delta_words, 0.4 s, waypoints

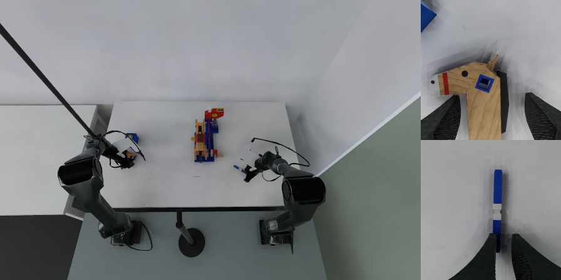R 189 960 384, -27 94 19, 54 -2 84, 18. L -387 962 435, 15 98 15, 71 0 -70, 60. Camera 980, 1 87 50, 100 -1 0

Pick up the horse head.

R left 3 down 4 near 5 tipnear 1 close 1 L down 2 away 2 tipaway 0
